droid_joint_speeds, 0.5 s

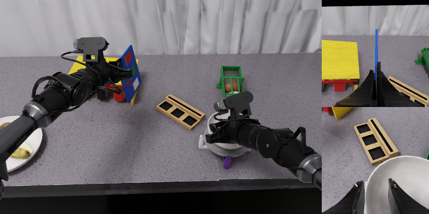R joints 20 62 -42 17 20 -16, 303 -157 131, 73 37 -58, 42 -91 -5, 26. L joints -24 81 -72 7 18 -21, 416 113 240, 87 -34 -36, -28 -94 20, 4. Camera -251 0 726, 72 0 -69, 0 -100 0

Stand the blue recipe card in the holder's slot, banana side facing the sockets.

[0.46, 0.20, 0.24, 0.26, -0.90, -0.60, 0.68, -0.12, 0.00, -0.13, 0.16, 0.44, -0.82, 1.00]
